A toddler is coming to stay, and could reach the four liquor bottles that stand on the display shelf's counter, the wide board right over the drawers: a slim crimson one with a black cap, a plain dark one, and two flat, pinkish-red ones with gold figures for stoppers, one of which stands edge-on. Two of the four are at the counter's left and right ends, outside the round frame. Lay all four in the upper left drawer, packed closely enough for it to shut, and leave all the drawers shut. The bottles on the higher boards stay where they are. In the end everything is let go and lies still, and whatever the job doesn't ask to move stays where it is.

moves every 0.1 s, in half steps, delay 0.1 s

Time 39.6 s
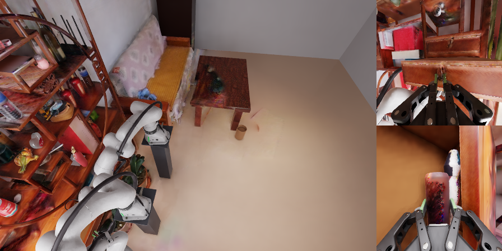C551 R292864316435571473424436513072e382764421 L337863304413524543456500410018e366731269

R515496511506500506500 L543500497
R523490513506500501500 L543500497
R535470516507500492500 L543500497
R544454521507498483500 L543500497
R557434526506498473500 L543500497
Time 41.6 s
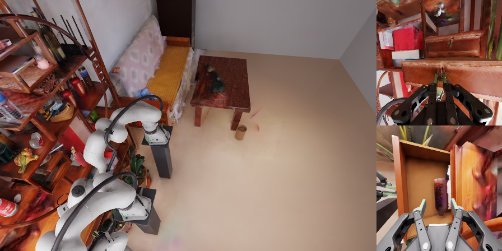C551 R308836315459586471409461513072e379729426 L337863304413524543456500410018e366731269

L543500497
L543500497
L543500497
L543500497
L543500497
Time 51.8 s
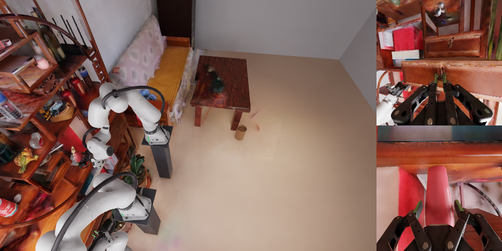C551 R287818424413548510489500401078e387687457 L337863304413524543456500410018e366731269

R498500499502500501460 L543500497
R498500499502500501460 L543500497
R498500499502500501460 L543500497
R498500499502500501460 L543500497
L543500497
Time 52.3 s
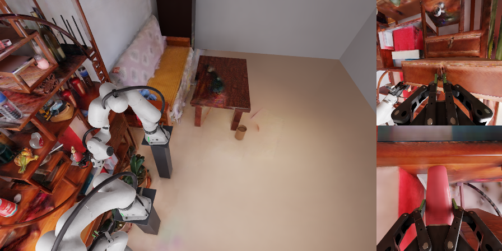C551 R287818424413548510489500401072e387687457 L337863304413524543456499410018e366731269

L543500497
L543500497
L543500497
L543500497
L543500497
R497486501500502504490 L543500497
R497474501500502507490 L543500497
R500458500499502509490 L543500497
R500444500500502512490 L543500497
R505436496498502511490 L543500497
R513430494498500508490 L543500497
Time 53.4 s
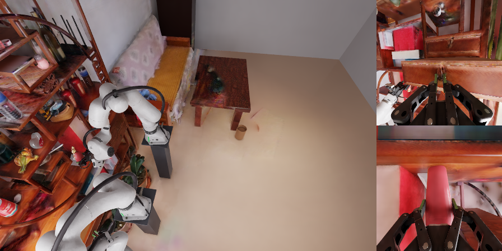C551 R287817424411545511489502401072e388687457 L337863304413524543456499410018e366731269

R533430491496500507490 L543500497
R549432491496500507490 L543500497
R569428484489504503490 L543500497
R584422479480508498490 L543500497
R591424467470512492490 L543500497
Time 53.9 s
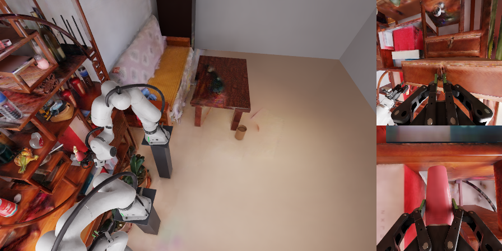C551 R296813422412546511487499401072e393683460 L337863304413524543456499410018e366731269

R592426456463516488490 L543500497
R588440440454520483490 L543500497
R582454425450522478490 L543500497
R571468409444526472490 L543500497
R561478394441528470490 L543500497
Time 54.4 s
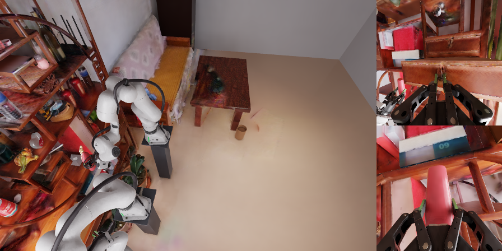C551 R311809413419558511475483405072e400679466 L337863304413524543456499410018e366731269

R544486375436532467490 L543500497
R528490359434534466490 L543500497
R515498342435536465490 L543500497
R505508332433536464490 L543500497
R494518323434536462490 L543500497
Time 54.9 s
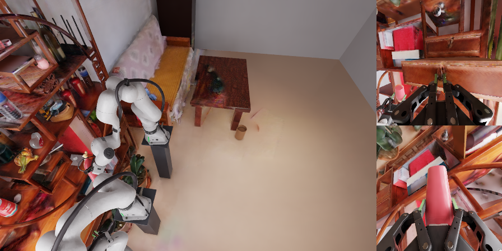C551 R323811391439579501447460425072e399680463 L337863304413524543456499410018e366731269

R485524318434538462490 L543500497
R476526313436540463490 L543500497
R471526306436540463490 L543500497
R470524300439540462490 L543500497
R469522297440540463490 L543500497
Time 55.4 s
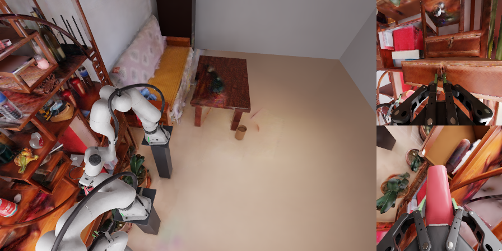C551 R324820363460590485421458456072e389690452 L337863304413524543456499410018e366731269

R465518300445540464490 L543500497
R462514302447538465490 L543500497
R459512308449538464490 L543500497
R453508314451536465490 L543500497
R449506325454534467490 L543500497
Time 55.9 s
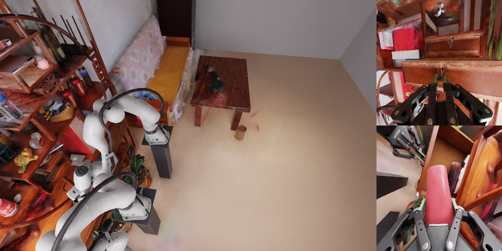C551 R324828335478593469404473487072e376706442 L337863304413524543456499410018e366731269

R444504336459534467490 L543500497
R441504355465530468490 L543500497
R439506370470528471490 L543500497
R437508390476524474490 L543500497
R437512406480522479490 L543500497
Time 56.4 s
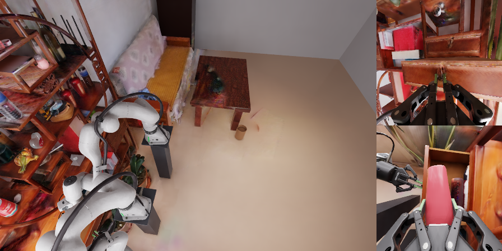C551 R320834314491590458400494508072e367725437 L337863304413524543456499410018e366731269

R445510427484516488490 L543500497
R455508446487510495490 L543500497
R464496458489506498490 L543500497
R473482463490504501490 L543500497
R476470465492504502490 L543500497
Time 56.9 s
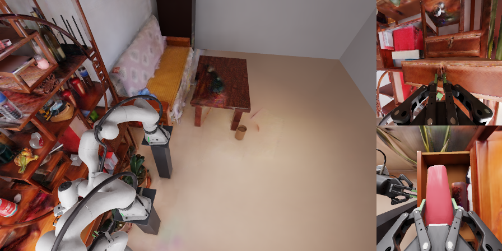C551 R316842309495589456401501514072e364737434 L337863304413524543456499410018e366731269

R479464469491504504490 L543500497
R480462470491502504490 L543500497
R481464473491502504490 L543500497
R483470477494502503490 L543500497
R488482484 L543500497
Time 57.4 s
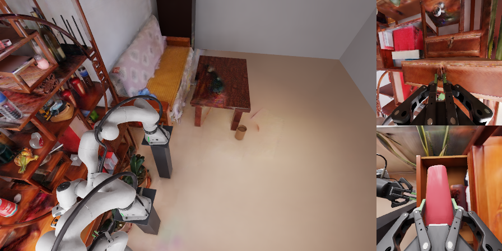C551 R314839307494588454401501514072e364739434 L337863304413524543456499410018e366731269

R495494493 L543500497
L543500497
R499506502 L543500497
R498506503 L543500497
L543500497
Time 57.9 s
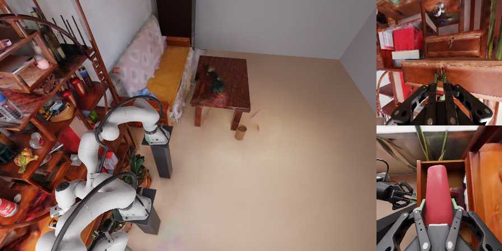C551 R313837305494588452401501515072e365739433 L337863304413524543456499410018e366731269

L543500497
R497496501 L543500497
L543500497
L543500497
L543500497
L543500497
L543500497
R502524501 L543500497
R500550500503500499490 L543500497
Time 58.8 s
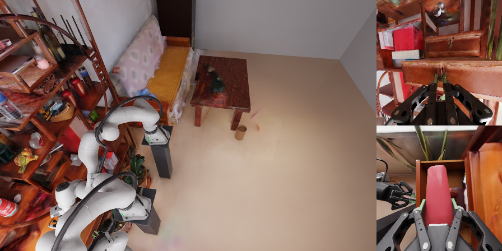C551 R313838305493588453401500515072e365740433 L337863304413524543456499410018e366731269

R500576500 L543500497
R499594497 L543500497
R499604495 L543500497
R495606493498500496490 L543500497
R493598489496502495490 L543500497
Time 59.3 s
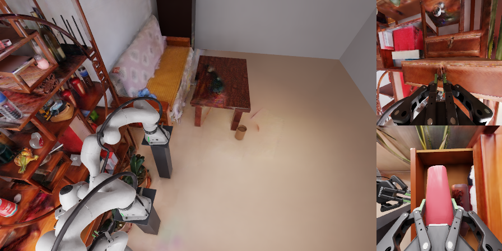C551 R314853307495589455401501514072e366749431 L337863304413524543456499410018e366731269

R491590488494502494490 L543500497
R491572488493502496490 L543500497
R491556488495502497490 L543500497
R493538489 L543500497
R494524490 L543500497
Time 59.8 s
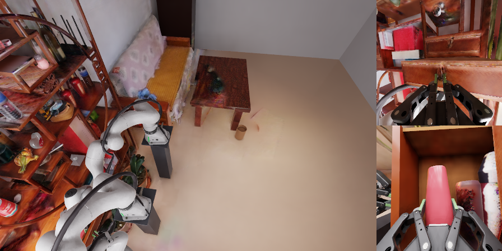C551 R313866307495589454401502515072e368762430 L337863304413524543456499410018e366731269

R498514492 L543500497
R500508493 L543500497
R500506496499500495514 L543500497
R502504497499500495507 L543500497
R503492499499500495507 L543500497
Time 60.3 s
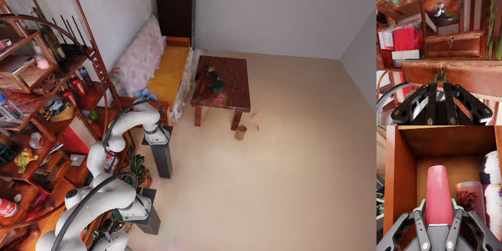C551 R313866305495588453401502515076e369766429 L337863304413524543456499410018e366731269

R502482501 L543500497
R504466514504500498500 L543500497
R510448519505500499500 L543500497
R516422525507500500500e479378509 L543500497
R518404533509500501500e480354514 L543500497
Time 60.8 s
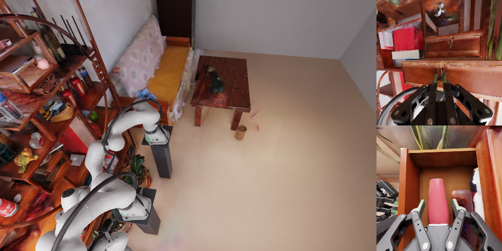C551 R311853300493586450401500514078e369759429 L337863304413524543456499410018e366731269

R530414556509508492490 L543500497
R542430580507516483490 L543500497
R553460609507526472491 L543500497
R559482633507534465500 L543500497
R565496655506544457500 L543500497
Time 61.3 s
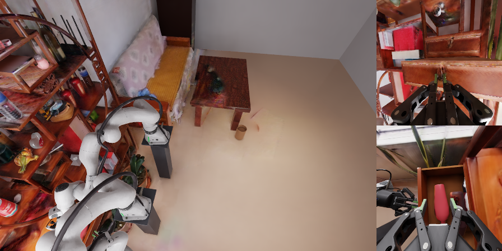C551 R313834304495585448403508523068e366738434 L337863304413524543456499410018e366731269

R572498667505550455500 L543500497
R574500679509558452500 L543500497
R577498687509564452500 L543500497
R578494693511570453500 L543500497
R578492697514574455500 L543500497
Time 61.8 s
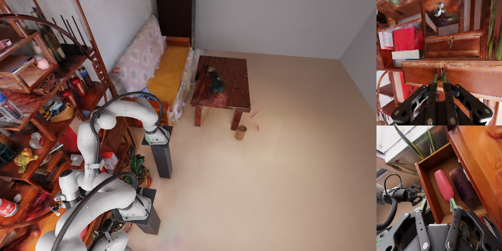C551 R319830325500585447422533554068e364718445 L337863304413524543456499410018e366731269

R579488700516578456500 L543500497
R576484701517578459500 L543500497
R573480701518580462500 L543500497
R570480702518582464500 L543500497
R566480702516584468500 L543500497
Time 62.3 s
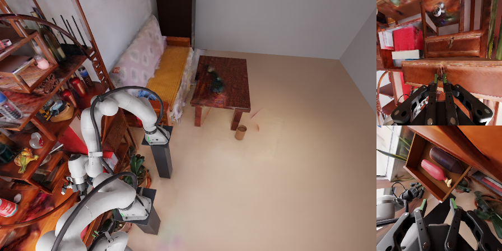C551 R326825351498588452466545583068e371699457 L337863304413524543456499410018e366731269

R561480702515584470500 L543500497
R557482701513584470500 L543500497
R551484700512584472500 L543500497
R545488699511586474500 L543500497
R538492698510586475500 L543500497
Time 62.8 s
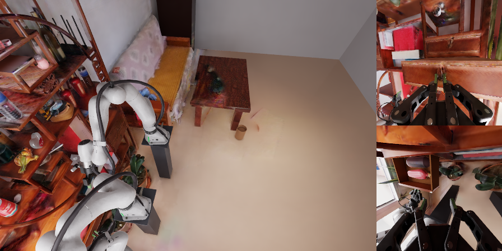C551 R330819378492590457520543588068e384684468 L337863304413524543456499410018e366731269

R536496694507586476500 L543500497
R531498691505586480500 L543500497
R526502691504586481500 L543500497
R521504688503586483500 L543500497
R519506684500586484500 L543500497
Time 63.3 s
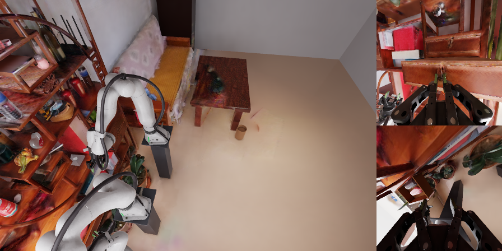C551 R331816405483591462567539563068e398676475 L337863304413524543456499410018e366731269

R517506683497588485500 L543500497
R514506679495586485500 L543500497
R513508678492584486500 L543500497
R509506676491584488500 L543500497
R506506674488584489500 L543500497
